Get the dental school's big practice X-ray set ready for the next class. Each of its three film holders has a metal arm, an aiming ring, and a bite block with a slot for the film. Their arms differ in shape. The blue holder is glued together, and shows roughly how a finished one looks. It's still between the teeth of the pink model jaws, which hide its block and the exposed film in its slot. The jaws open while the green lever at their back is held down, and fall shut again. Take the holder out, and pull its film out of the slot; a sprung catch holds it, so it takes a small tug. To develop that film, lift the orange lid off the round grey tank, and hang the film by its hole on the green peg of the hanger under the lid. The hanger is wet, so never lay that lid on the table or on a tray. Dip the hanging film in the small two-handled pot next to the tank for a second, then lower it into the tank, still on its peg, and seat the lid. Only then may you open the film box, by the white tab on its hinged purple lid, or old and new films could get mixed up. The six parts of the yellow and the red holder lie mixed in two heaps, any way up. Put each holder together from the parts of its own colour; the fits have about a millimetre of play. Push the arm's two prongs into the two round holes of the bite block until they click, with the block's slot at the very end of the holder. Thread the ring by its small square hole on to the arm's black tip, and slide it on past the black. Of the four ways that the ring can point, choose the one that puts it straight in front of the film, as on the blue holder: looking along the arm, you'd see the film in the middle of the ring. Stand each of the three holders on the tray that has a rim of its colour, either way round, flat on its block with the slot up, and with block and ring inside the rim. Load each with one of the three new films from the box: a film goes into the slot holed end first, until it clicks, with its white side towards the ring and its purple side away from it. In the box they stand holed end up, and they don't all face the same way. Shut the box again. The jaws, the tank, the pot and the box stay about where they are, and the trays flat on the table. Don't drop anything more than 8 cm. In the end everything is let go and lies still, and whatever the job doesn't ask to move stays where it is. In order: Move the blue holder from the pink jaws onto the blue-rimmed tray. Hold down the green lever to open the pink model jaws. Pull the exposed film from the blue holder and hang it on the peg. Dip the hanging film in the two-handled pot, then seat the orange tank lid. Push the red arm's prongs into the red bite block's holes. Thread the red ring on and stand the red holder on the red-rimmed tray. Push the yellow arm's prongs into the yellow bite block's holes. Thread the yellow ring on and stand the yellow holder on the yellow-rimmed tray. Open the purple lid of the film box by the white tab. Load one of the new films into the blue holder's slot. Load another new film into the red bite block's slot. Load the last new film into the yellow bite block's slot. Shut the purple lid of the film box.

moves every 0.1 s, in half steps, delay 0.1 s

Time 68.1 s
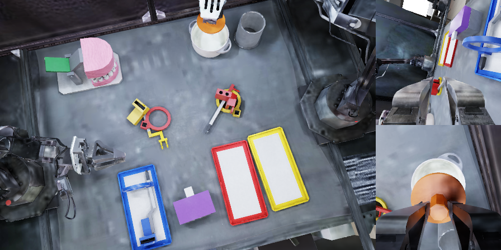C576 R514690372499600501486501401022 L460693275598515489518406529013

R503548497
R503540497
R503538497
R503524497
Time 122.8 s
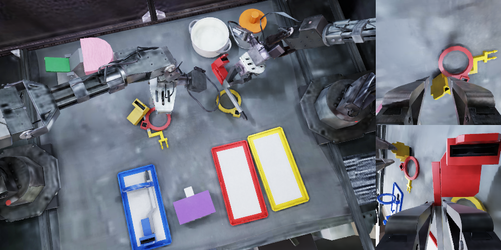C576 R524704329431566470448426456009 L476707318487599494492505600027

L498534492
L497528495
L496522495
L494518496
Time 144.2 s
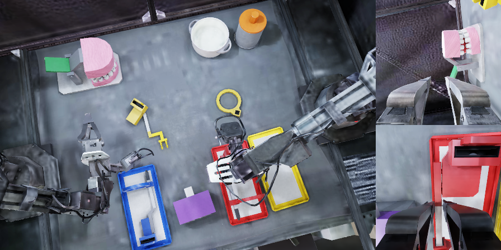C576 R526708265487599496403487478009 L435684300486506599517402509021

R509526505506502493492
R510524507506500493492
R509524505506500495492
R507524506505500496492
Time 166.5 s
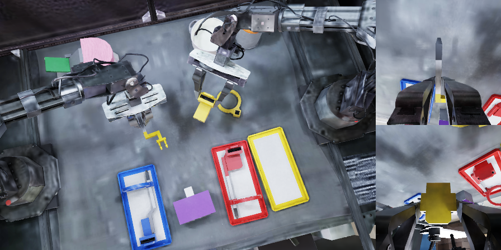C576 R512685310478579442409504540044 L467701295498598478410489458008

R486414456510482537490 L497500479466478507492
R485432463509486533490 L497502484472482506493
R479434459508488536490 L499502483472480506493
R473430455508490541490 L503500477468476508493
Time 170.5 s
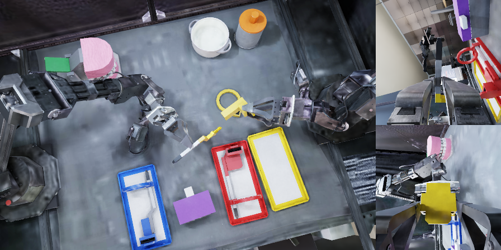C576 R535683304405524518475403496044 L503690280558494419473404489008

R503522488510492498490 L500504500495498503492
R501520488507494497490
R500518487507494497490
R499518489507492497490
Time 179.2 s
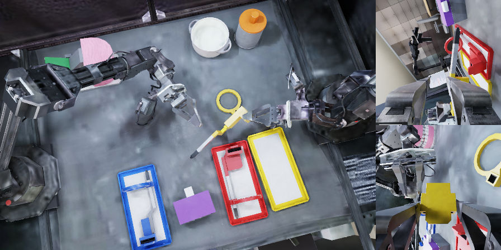C576 R538696306410543510456411489044 L508690295553516417477408468025

R495522571473516470490 L519494531545508508500
R500514571472516473490 L518494529547508507500
R500506571471516476490 L519496527546508505500
R506500574470516478490 L520498524546508505500
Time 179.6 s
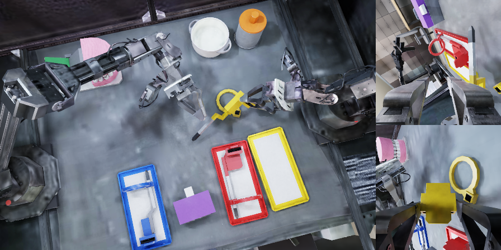C576 R539701319421561510440421509044 L511691299547540421479419446026

R511494576470516478490 L521498526546508505500
R517486576472514482490 L521498528546508505500
R522482576472514487490 L521500528546508505500
R513480551481508493490 L515498519532504503500
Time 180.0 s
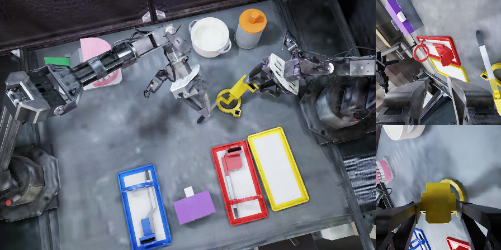C576 R544701332432573506431433527044 L514692303541562433478435427026

R520478548482506495490 L515504517528504503500
R527476549482504495490 L515508522530504504500
R528478555484508494490 L514508520528504505500
R533478557487508495490 L515514517528504505500
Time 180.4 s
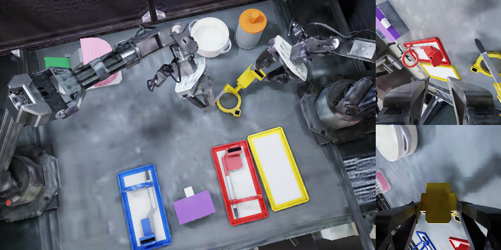C576 R550700340436577502429440538044 L516692306537573443476448418026

R539476552487504495490 L515520519531504505500
R543474555487504495490 L517518518530504504500
R550474552487504495490 L516520521531504505500
R556476549488502497490 L518524520533506505500
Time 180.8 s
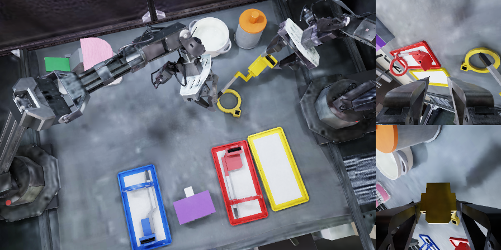C576 R557698347439580497427446543044 L518695308534582454475460412026

R549478544490502498490 L515522519528504505500
R554478541490502498490 L518528520531506505500
R556478536490500498490 L519532522535506504500
R547480531491502500490 L518526520530504504500
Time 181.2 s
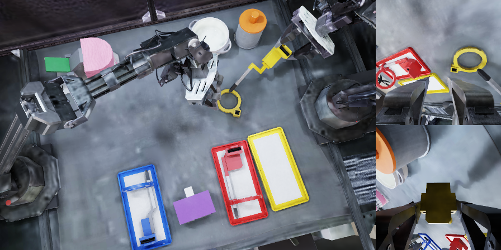C576 R569696354443582491425453547044 L520700311529591470472478407026

R541482527494500501490 L517530514526504504500
R536484521494498501490 L514532516523504503500
R533484520495500503490 L516530515521504502500
R527486521496500502490 L513528514519502502500
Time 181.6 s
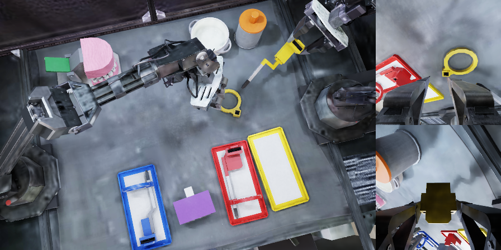C576 R577695356444582487424456549044 L523704313527595481470490405026

R516488517 L509520509513502500500
R509486516498500505490 L508516507509502500500
R506486517498500505490 L507518506507500501500
R506484517496500506490 L504522505505500502500
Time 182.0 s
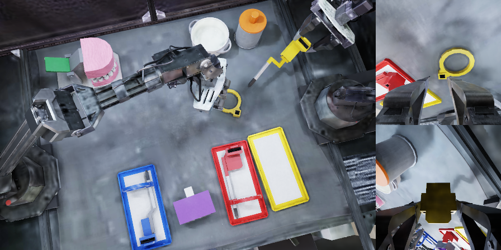C576 R580695357444582485424458549044 L524708313526596486469495405026

R504484518498500505490 L507520506506500499500
R504484518499502507490 L507520506506502499500
R503486516499502507490 L504522505
R502486514501502506490 L501520502
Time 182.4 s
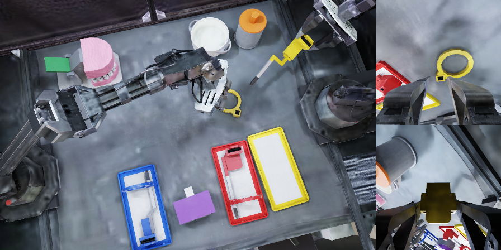C576 R581694359443581483425458550044 L525710314526596489469497405026

R497486512 L501514502
R496488511 L501510502
R494488511 L499508503
R494488511 L499506503
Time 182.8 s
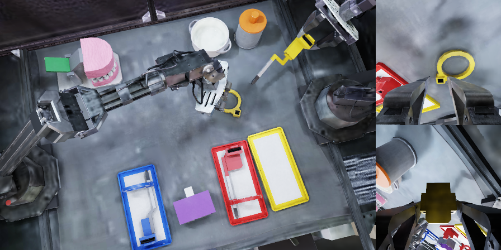C576 R582694359443580483425457551044 L525711314526596489469497405026

R497490508 L501504502
R498494505
R499496503 L500504500
hold
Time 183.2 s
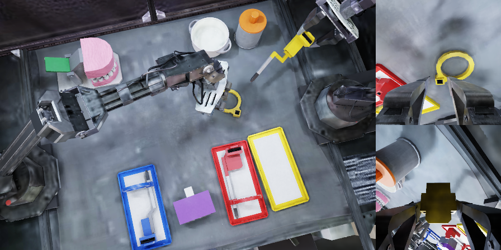C576 R581693360441579484426456551044 L525711314525596489468498405026

hold
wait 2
L504514498
L508528498
L509538496
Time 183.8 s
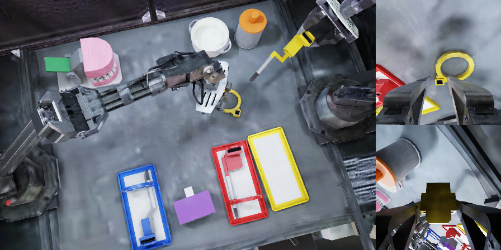C576 R581693360441579484426456551044 L526713314526596490468498405026

L509540491
L507534492
L506528495
L506524495
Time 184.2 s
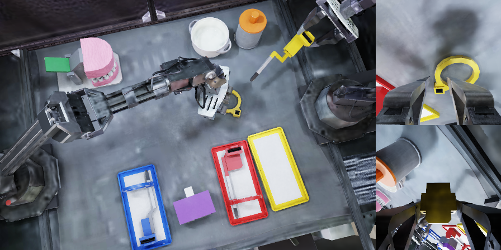C576 R581693360441579484426456551044 L527719313526596490468498405026

L505522496
L505510497
L505502497
L504498498
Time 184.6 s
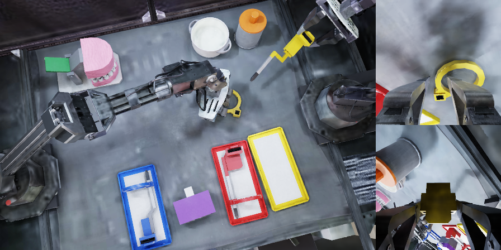C576 R581693360441579484426456551044 L528722313525596489468498405026

L504498498
L504498498
L504498498
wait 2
L500498500500500500474
L500498500500500500474
L499498503500498500486
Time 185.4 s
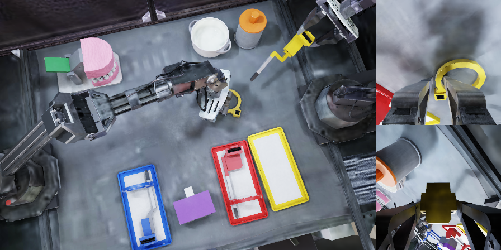C576 R581693360441579484426456551044 L528722313525596489468498405008

L501498502500500500493
L501498502500500500493
L500498500500500500493
L498488501
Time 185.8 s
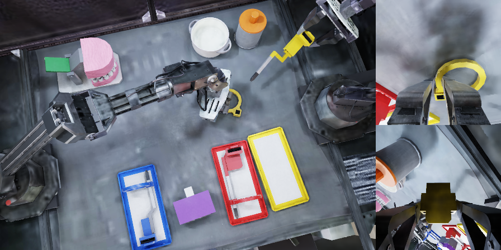C576 R581693360441579484426456551044 L528722313526596489468498405008

L498474501
L500456500
L503438501
L503424503
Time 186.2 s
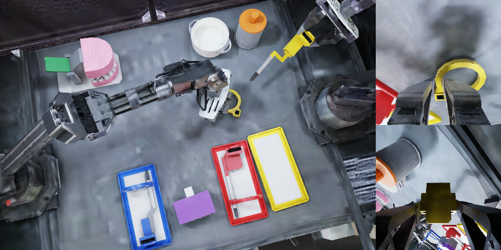C576 R581693360441579484426456551044 L528719312524596488467496406008

L505412502
L503430503
L503452503
L503470503
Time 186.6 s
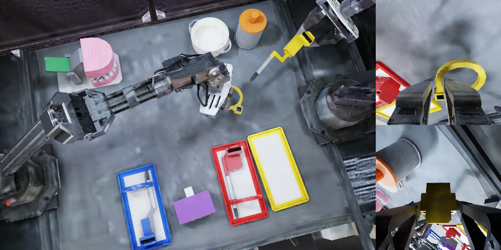C576 R581693360441579484426456550044 L528712312524596488467496406008

L503474503
L503474503
L503474503
L503480503
